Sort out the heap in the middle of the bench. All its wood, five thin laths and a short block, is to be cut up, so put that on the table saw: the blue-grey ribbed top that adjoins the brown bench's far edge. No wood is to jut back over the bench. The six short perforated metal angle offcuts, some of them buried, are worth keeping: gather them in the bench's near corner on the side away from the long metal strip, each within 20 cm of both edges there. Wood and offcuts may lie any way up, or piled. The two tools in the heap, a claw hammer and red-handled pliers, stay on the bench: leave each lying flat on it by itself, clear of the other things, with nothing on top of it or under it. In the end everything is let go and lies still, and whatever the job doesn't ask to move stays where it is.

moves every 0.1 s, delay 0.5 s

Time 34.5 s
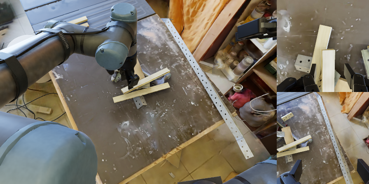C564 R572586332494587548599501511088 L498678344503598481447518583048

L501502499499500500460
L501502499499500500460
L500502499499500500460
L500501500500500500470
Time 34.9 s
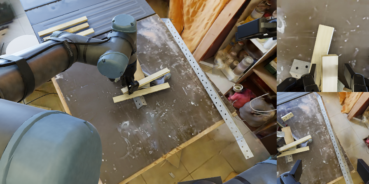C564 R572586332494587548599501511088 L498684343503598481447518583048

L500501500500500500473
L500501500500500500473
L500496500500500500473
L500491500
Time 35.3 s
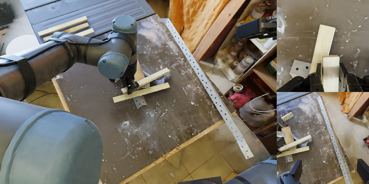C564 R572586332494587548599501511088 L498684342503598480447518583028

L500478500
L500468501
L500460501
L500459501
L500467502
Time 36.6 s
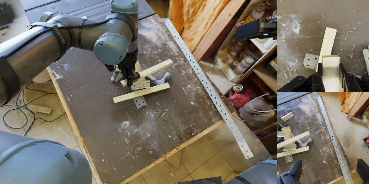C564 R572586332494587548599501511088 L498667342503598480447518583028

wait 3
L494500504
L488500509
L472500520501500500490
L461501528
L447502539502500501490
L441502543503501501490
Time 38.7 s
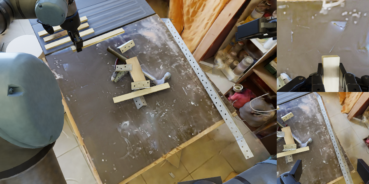C564 R572586332494587548599501511088 L440666385501600492449508586028

L449522537
L459533529502501500490
L476544517
L484545511
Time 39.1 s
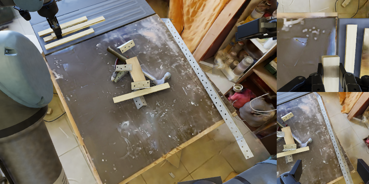C564 R572586332494587548599501511088 L417666402500600496450503586028

L495540504
L498534501
L501524499
L501519499
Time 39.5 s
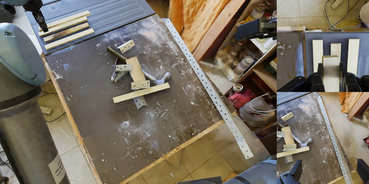C564 R572586332494587548599501511088 L401675414500600499450501587028

L501512499500500500514
L501508499500500500511
L501504499500500500511
L501503499500500500506
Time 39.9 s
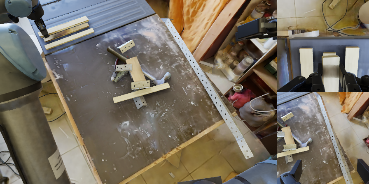C564 R572586332494587548599501511088 L399685415500600500450500587028

L501503499
L501503499
hold
hold
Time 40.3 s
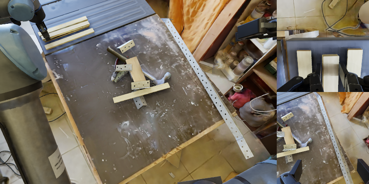C564 R572586332494587548599501511088 L399688415500600500450500587036

hold
hold
L500493500
L500485500501501500500
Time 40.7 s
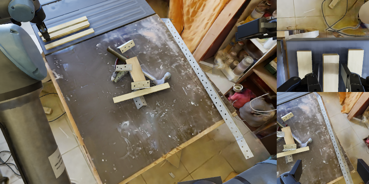C564 R572586332494587548599501511088 L400689415500600500450500587039

L501464500503503499500
L502447500506505499500
L518445489507507499500
L532452480508508499500
L552472469510510498486
L559485465511511497486
L566497460512512497486
L566497460511512496500
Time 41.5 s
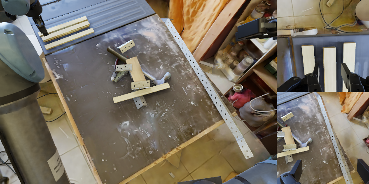C564 R572586332494587548599501511088 L401677414501600504454497589039

L567499459512512496500
L566498460512512495500
L567498460512512495500
L566498461511512494500
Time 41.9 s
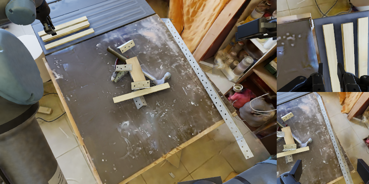C564 R572586332494587548599501511088 L421668402505598517466486593025

L567499460510512494500
L566499460510512494500
L567498459509511494500
L566499460508510494500
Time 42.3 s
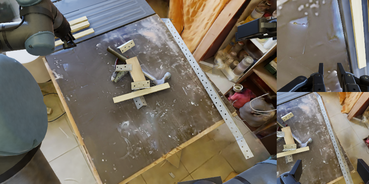C564 R572586332494587548599501511088 L442668389513595528478475594025

L562499462507508494500
L556499466506507495500
L540499475504505497500
L527498484502503498500
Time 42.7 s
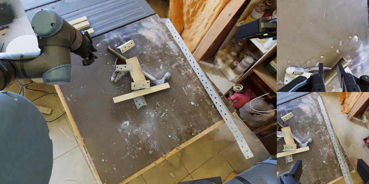C564 R572586332494587548599501511088 L469668372526589538491463592025

L512499493
L505498497
hold
hold
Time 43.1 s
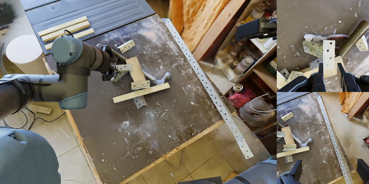C564 R572586332494587548599501511088 L488668361535584541496457590025

hold
hold
L502504503
L503510506
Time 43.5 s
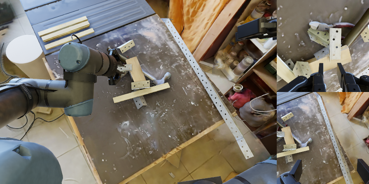C564 R572586332494587548599501511088 L493668358537583542497456590025

L508522513500499500500
L511529517500498500500
L513529517
L511524514
L508517510
L505513507
L502506504
L501503502
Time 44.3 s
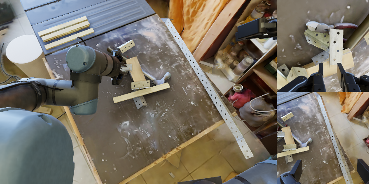C564 R572586332494587548599501511088 L496677363536583542495456590025

L501501501500500500476
L501501501500500500476
L500501501500500500477
L500501501500500500493
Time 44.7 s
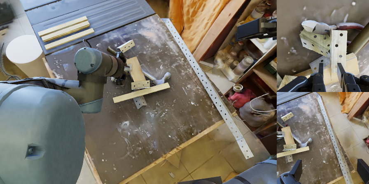C564 R572586332494587548599501511088 L498682365536583542495456590025

hold
hold
L500496500
L500491500
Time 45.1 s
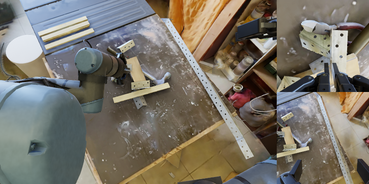C564 R572586332494587548599501511088 L498682366536583542495456590002

L500479500
L500469501
L500461501
L500460501
L500468501
L500477500
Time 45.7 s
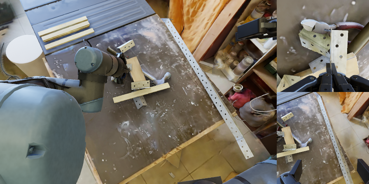C564 R572586332494587548599501511088 L498680365536583542495457590002

L500490500
L500494500
hold
hold
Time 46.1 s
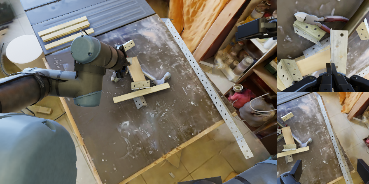C564 R572586332494587548599501511088 L498668366536583542495457590002

hold
hold
hold
hold
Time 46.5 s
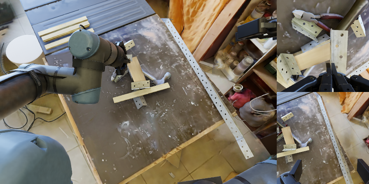C564 R572586332494587548599501511088 L498664366536583542495457590002

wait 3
L500500493
L500500486499499501499
L499501466498497502499
L498501452496494503499
L497501434494492505499
L497500428492491506499
L497501422491490507499
L497501422490489507499
L497501421489488507499
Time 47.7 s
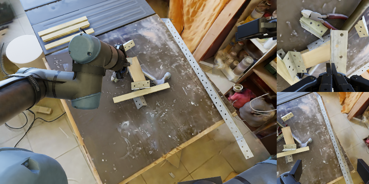C564 R572586332494587548599501511088 L498664356533585542493458591002

L496501421488487506499
L496501421488487506499
L497501421488487505499
L497501421487487505499
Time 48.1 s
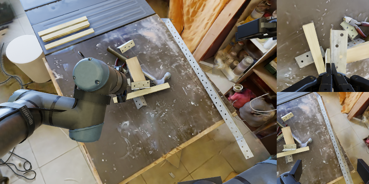C564 R572586332494587548599501511088 L497664329521591536485467593002

L497502421487487504499
L497506423488488504499
L497511425489489503499
L497524440491491502499
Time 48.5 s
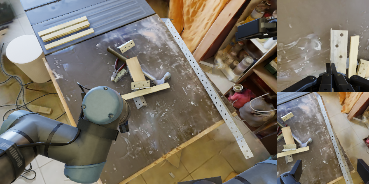C564 R572586332494587548599501511088 L496664301509597524472479594002

L498535455492493501499
L499544474494495501499
L499545483494495501499
L499538492496497501499
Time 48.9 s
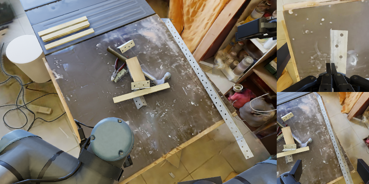C564 R572586332494587548599501511088 L495665274502599510459492591002

L499531495498498500499
L500520498
L499517498
L500509499499500500522
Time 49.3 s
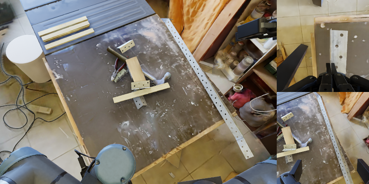C564 R572586332494587548599501511088 L494678261500600502452498588002

L499506499499500500522
L500501499499500500522
L499501500500500500509
hold
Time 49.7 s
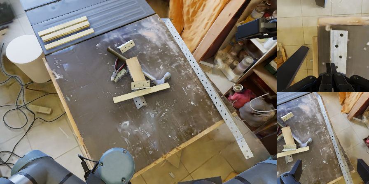C564 R572586332494587548599501511088 L494687261500600501450499587002

hold
hold
hold
L500494499
